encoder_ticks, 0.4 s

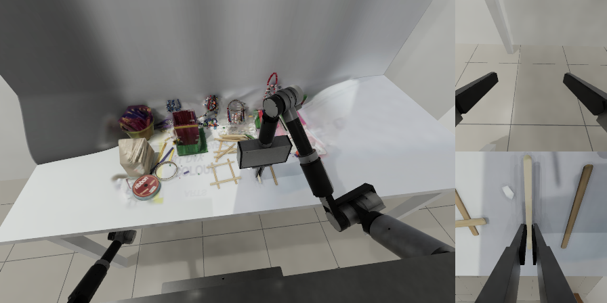R joints 138 -93 -112 -88 20 133 28, 505 -160 24, 0 0 -100, 5 -100 0, 5. L joints -93 -98 87 -51 27 6 -20, 654 411 -385, 75 0 -66, 0 -100 1, 82. Torso joints 407. Base. Head -7 50. Camera 143 -9 611, 63 -7 -77, -12 -99 0
3620,994,775,1047,2272,3557,2361,5,989,937,3034,1463,2360,2116,1818,82,407,0,0,2048,1969,2616

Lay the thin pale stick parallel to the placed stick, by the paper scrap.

3611,994,775,1047,2266,3548,2371,0,989,937,3034,1463,2360,2116,1818,82,407,0,0,2048,1969,2615
